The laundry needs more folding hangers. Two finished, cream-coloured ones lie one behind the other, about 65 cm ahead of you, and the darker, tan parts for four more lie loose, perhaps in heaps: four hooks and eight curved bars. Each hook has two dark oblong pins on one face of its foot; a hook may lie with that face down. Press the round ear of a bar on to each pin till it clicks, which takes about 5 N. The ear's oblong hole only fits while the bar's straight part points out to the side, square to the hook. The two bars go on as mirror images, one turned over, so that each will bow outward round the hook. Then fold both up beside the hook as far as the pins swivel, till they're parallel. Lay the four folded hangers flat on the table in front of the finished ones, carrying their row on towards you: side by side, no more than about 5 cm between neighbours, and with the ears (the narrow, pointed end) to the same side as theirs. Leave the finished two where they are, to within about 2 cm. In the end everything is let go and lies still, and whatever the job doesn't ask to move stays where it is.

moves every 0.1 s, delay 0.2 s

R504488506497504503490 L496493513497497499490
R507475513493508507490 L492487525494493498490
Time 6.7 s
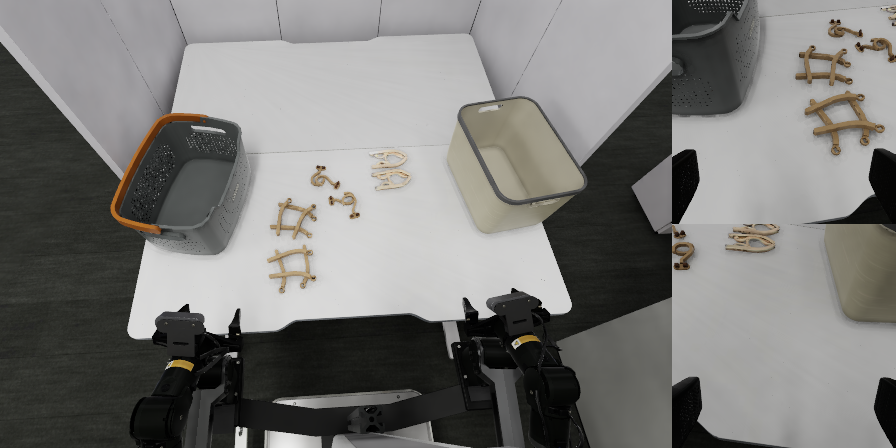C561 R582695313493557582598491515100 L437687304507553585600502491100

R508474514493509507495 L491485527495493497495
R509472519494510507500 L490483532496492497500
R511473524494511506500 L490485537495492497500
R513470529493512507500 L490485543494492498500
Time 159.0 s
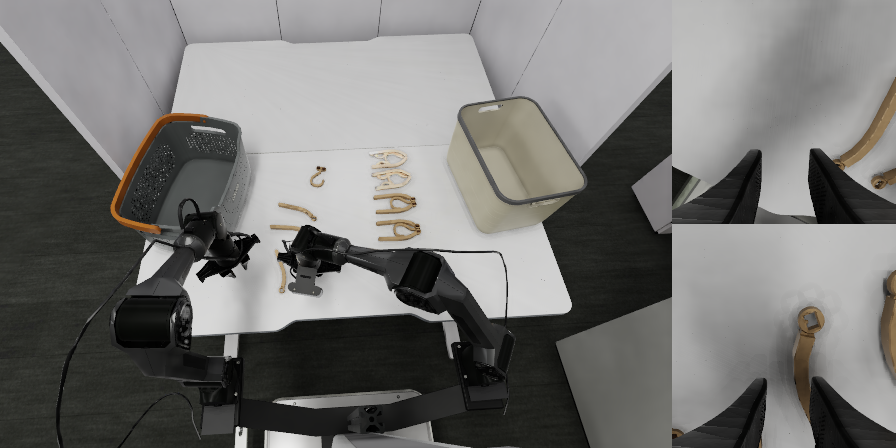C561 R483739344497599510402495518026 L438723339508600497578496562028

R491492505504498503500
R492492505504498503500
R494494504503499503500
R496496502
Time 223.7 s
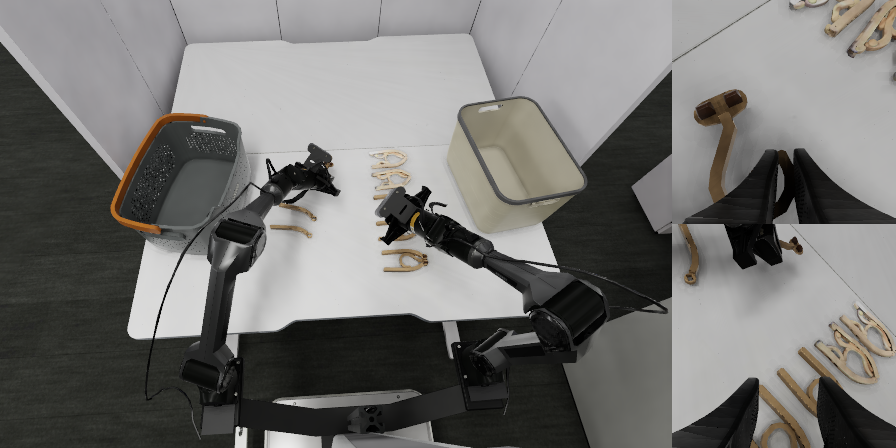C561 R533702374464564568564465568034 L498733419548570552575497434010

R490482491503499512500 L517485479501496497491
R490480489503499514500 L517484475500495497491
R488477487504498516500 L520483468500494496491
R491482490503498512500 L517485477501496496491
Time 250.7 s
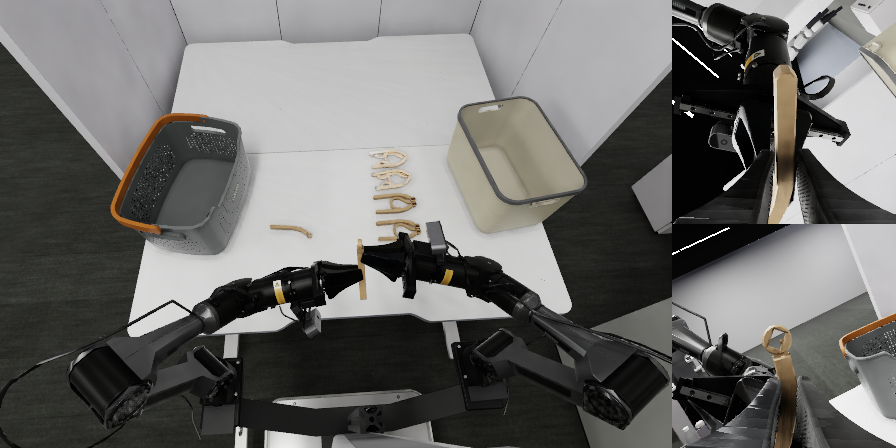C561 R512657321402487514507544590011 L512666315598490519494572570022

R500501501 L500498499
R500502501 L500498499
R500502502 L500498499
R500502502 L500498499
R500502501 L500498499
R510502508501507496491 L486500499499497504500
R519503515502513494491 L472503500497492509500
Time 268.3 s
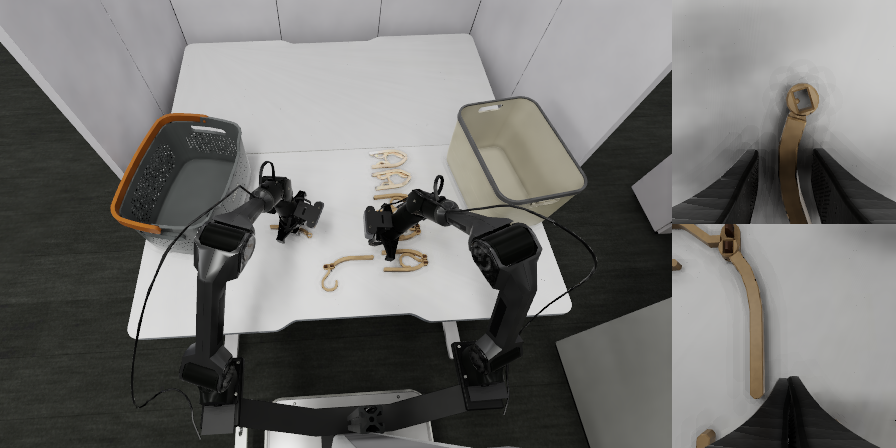C561 R525736364455589498500502600000 L473747382515599502464508407032

L503500498500501500468
L502500498500501500468
L501500499500501500483
L501500499500500500491
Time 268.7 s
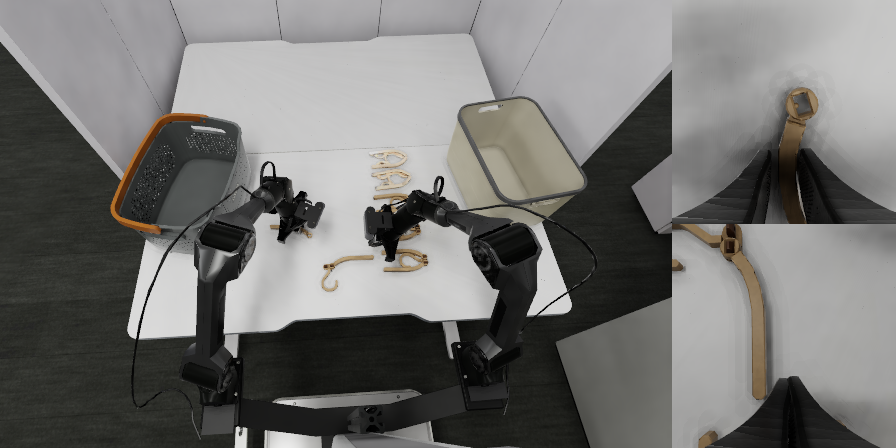C561 R525736363455589498501502600000 L474747381515599502463508407014

L501500499500500500491
L501500499500500500491
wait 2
L501485499
L501470498
L500472499
L502468491500498500491
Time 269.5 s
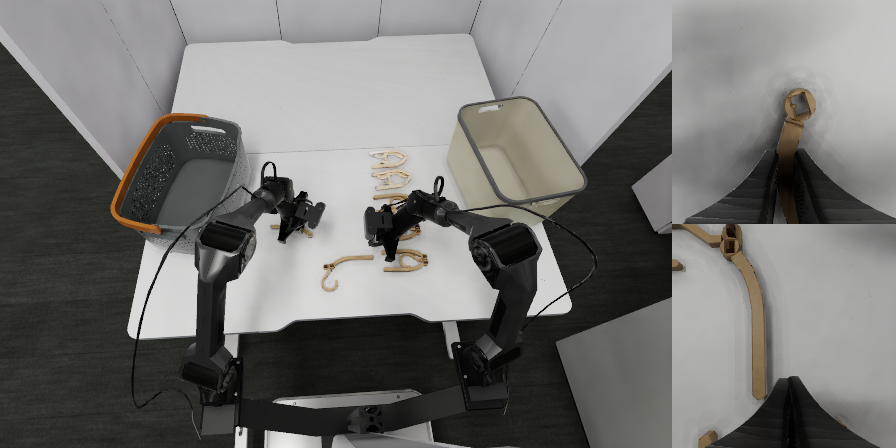C561 R525736363455589498501502600000 L475745380515599502463507408010

L505468482501497500491
L506468476500496501491
L507480469499496501491
L506491465499495501491
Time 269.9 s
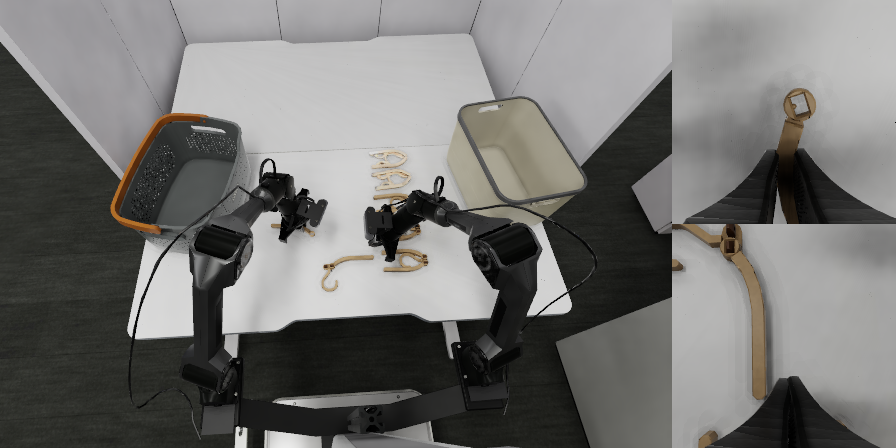C561 R525736363455589498501502600000 L477737377515599502464507407010

L506499465499495501491
L505499476501496501491
L504502485502497500491
L503504489503497500491
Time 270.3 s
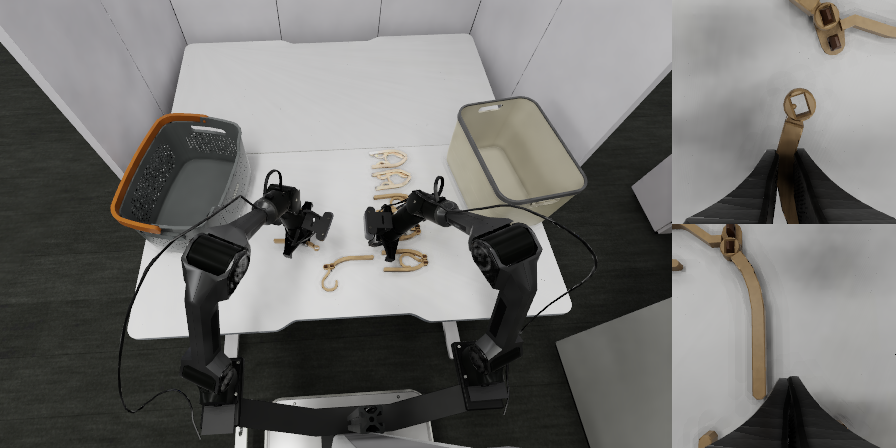C561 R525736363455589498501502600000 L480736363514599498468503405010

L502506491502497500491
L502504493502497500491
L501502496502498500491
L501500498502498499491
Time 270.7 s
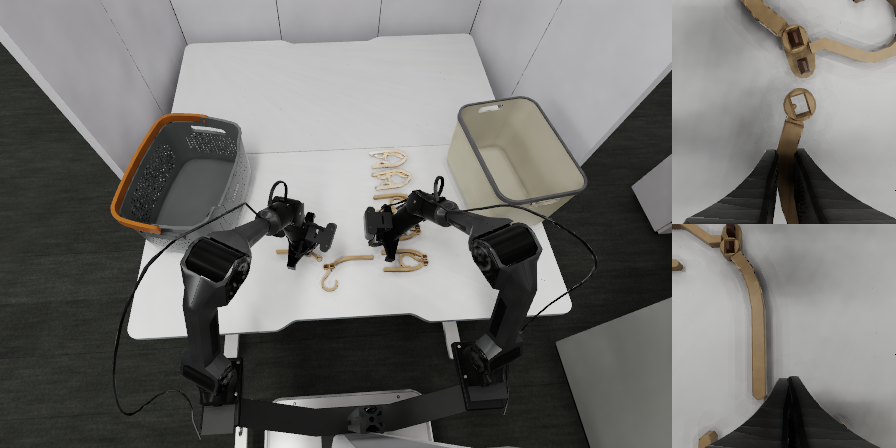C561 R525736363455589498501502600000 L481739357513599498469503405010

L501500499502498499491
L501499499502498499491
L502499499502498499491
L502499499502498499491
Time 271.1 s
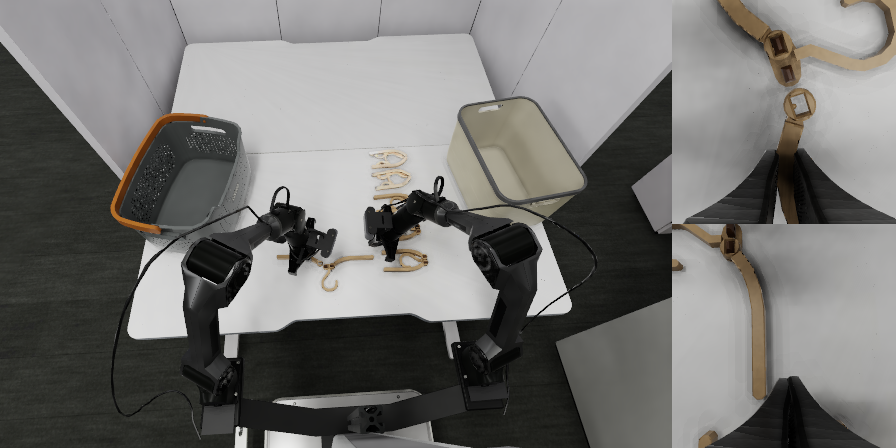C561 R525736363455589498501502600000 L482741355513599499470502405010

L501497501502498499491
L501495503
L501494504
L501494505
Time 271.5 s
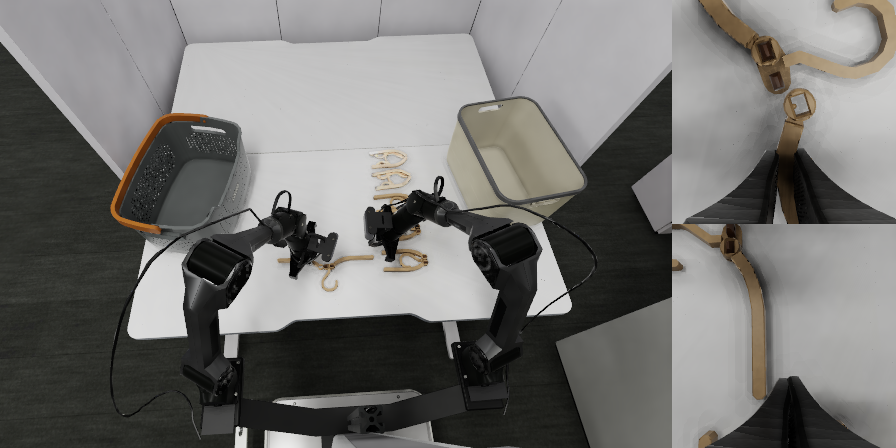C561 R525736363455589498501502600000 L482742353513599499471503404010

L500494505
L500494505
L500495504
L500497504
L500498503
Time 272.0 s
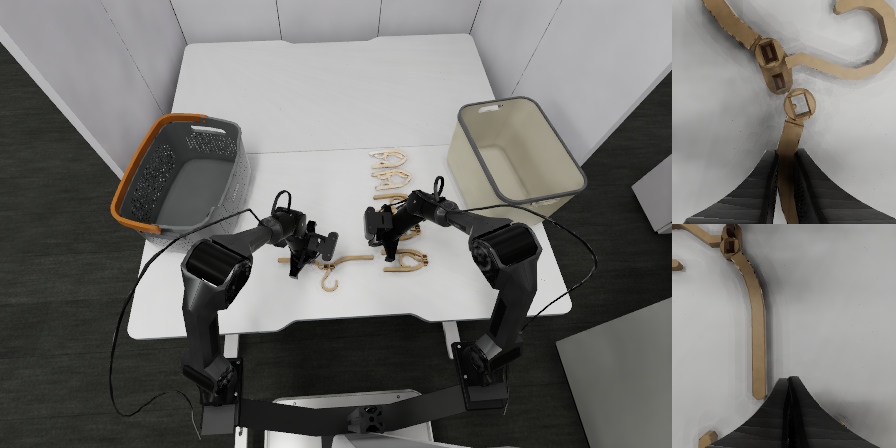C561 R525736363455589498501502600000 L482741353513599500471504404010

L500499503
L500499503
L500499502
hold
hold
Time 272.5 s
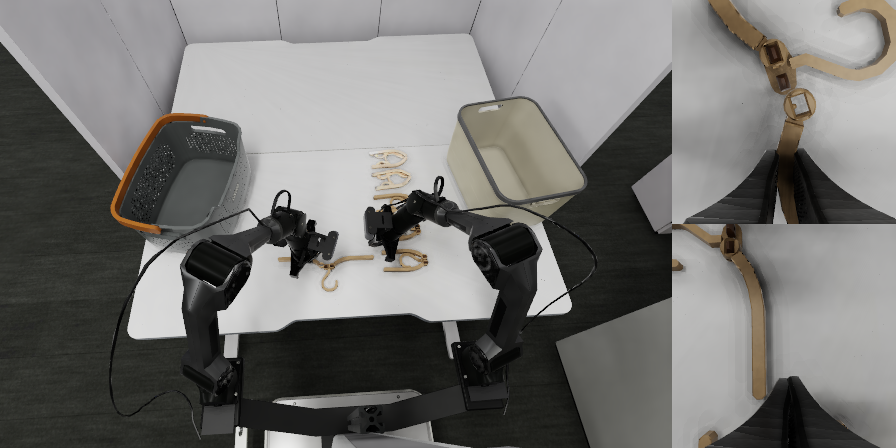C561 R525736363455589498501502600000 L483741354514599500472504404010

hold
L496487503
L493473506
L493476505
L494487500
L495499497
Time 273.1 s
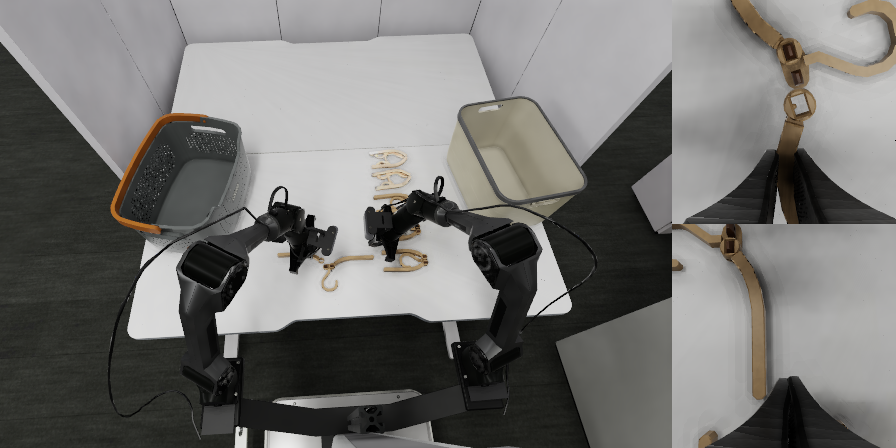C561 R525736363455589498501502600000 L482736356515599503473507404010

L496502497
L496502497
L497502498
L498501499
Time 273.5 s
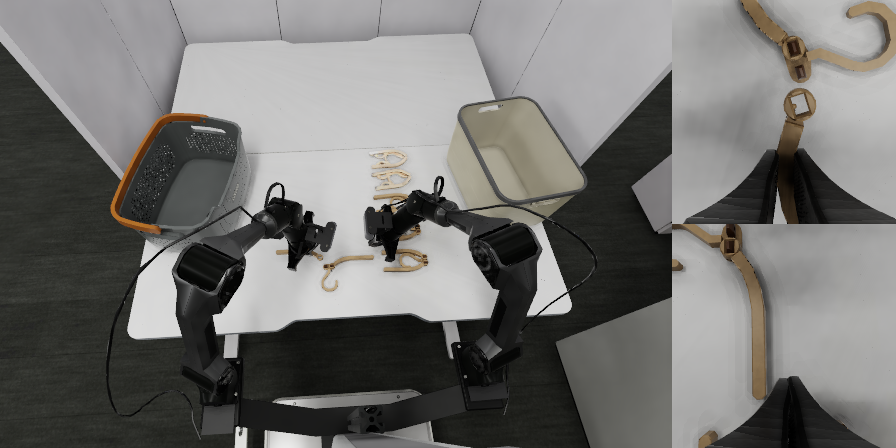C561 R525736363455589498501502600000 L482734357515599502473506404010

hold
hold
hold
hold
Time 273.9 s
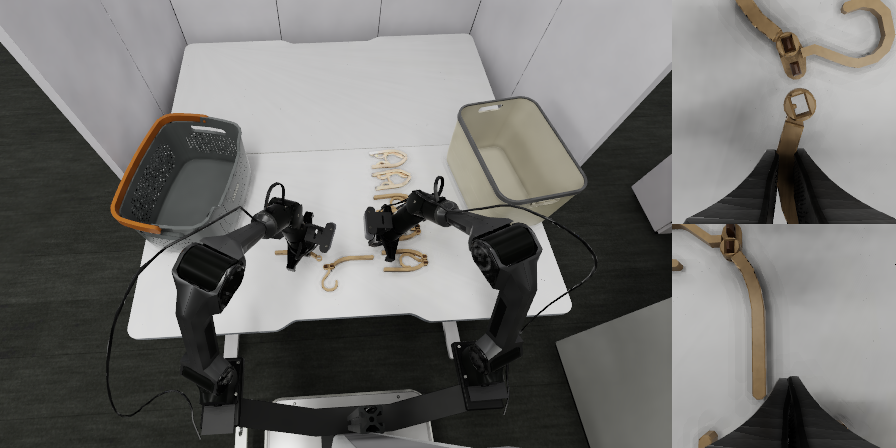C561 R525736363455589498501502600000 L481734356514599501472505404010

L503508499
L506513499500500501491
L508517499
L507515499
L508513498
L507511498501500501491
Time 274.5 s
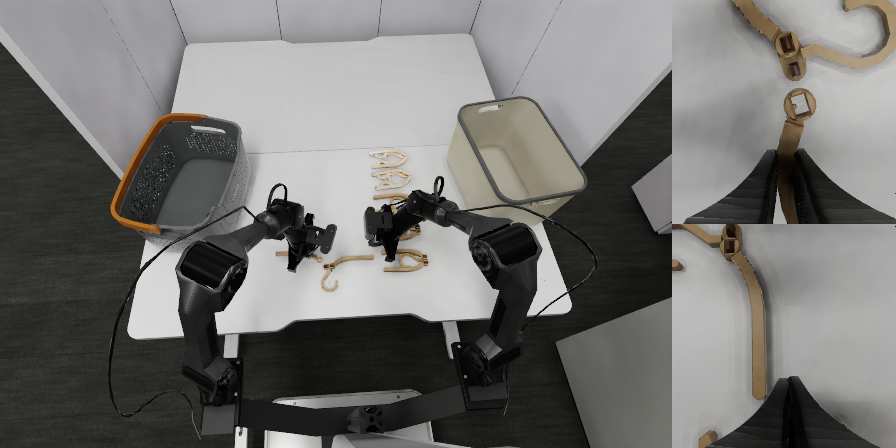C561 R525736363455589498501502600000 L482737356513599501472504404010

L507512498
L507513497
L506513497
L506513496500500501491
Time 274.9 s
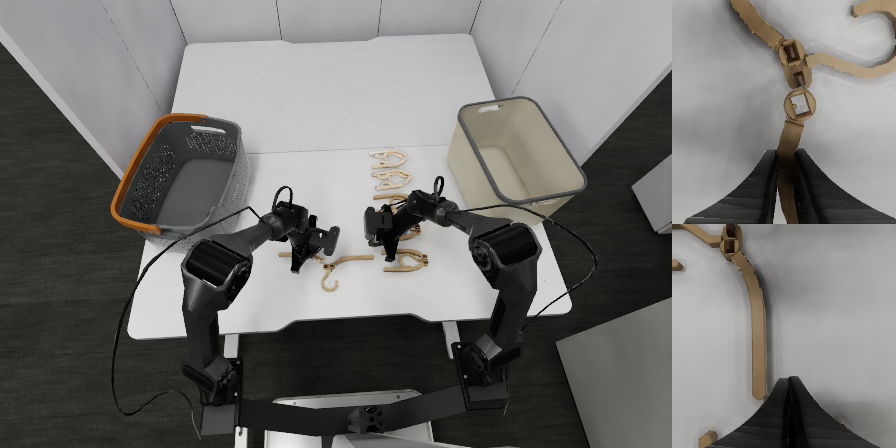C561 R525736363455589498501502600000 L483739356513599502471505404010

L505510496
L504508496
L502506497
L502505497
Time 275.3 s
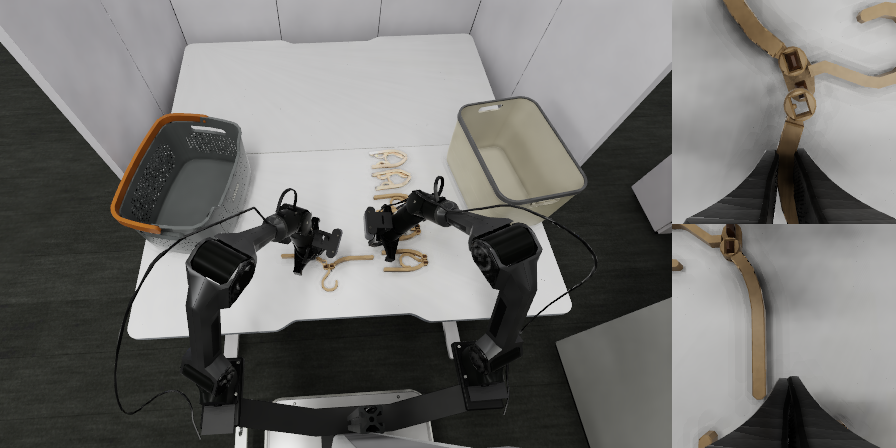C561 R525736363455589498501502600000 L485741356512599502471505404010

L502505497
L502505497
L501504497
L501503498
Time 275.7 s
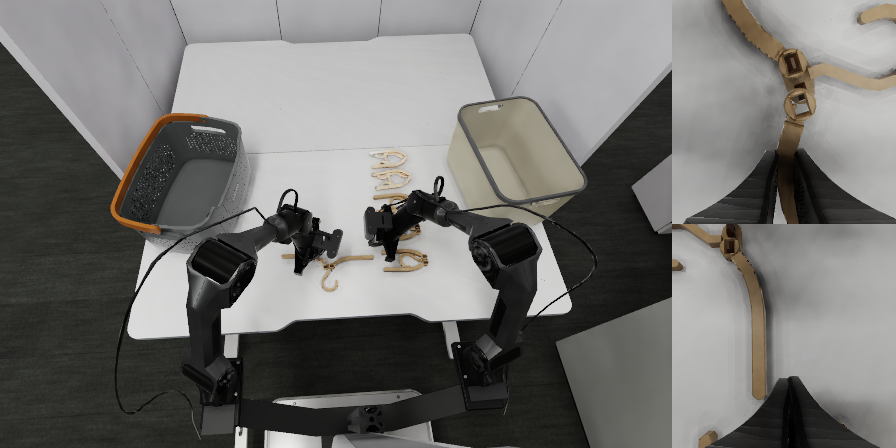C561 R525736363455589498501502600000 L485742356512599502471505404010

hold
hold
hold
hold
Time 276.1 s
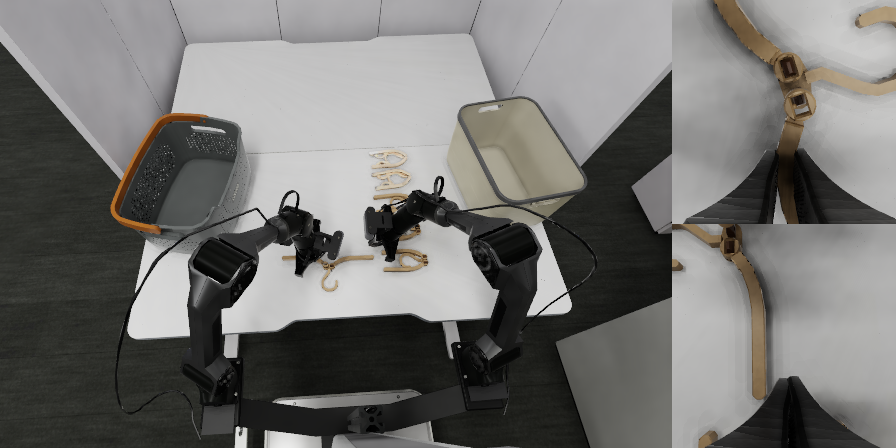C561 R525736363455589498501502600000 L485743355512599502471505404010

L501500501
L501501501
L501502500
L500503499499500501491
L500503500
L500504500
L501504501
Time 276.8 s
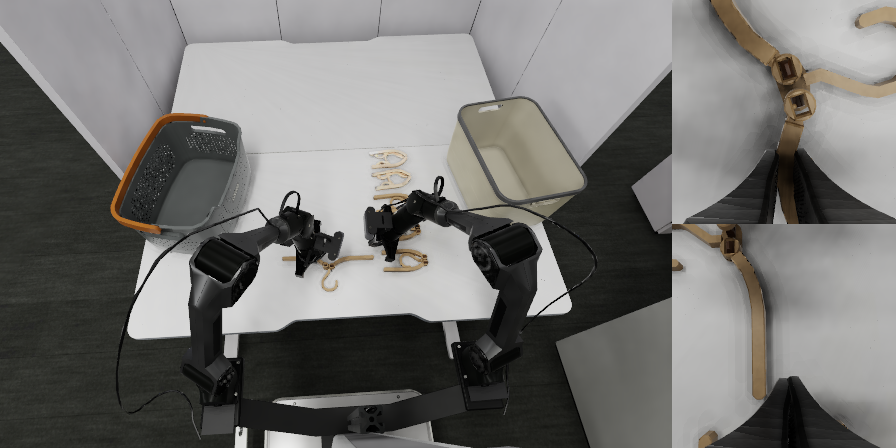C561 R525736363455589498501502600000 L485744355511599501471504404010

L501504502
L502504502501500499491
L502504503
L500508500499500501491
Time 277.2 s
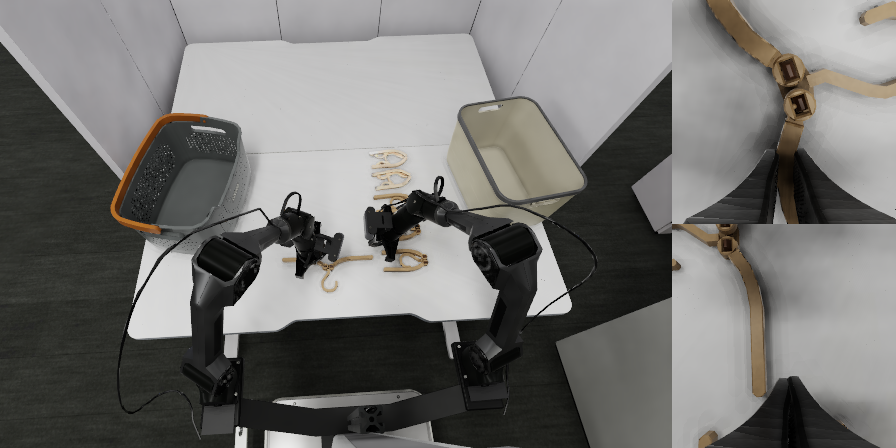C561 R525736363455589498501502600000 L485745355510599500471503404010

L498512497497500503491
L497514494496500503491
L496513494496500503491
L496513493496500503491
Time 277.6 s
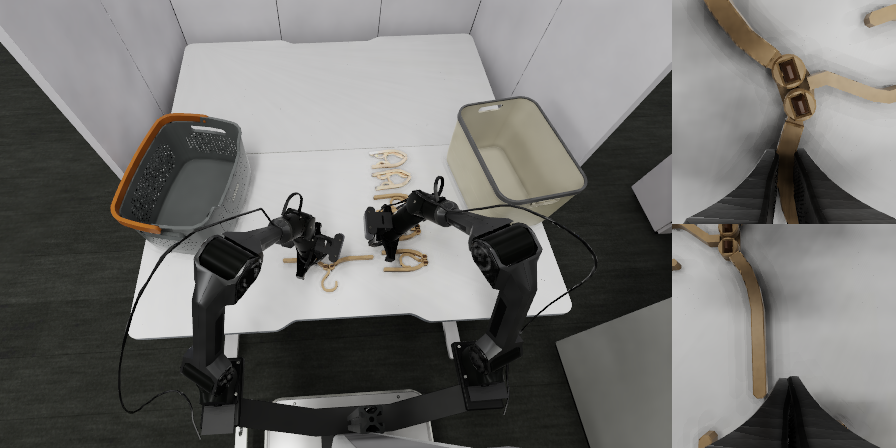C561 R525736363455589498501502600000 L485746355510600500472503404010

L495515491495500503491
L494518490494500503491
L493520488493500504491
L492520488493500504491
L492519489496501504491
L492518489498501504491
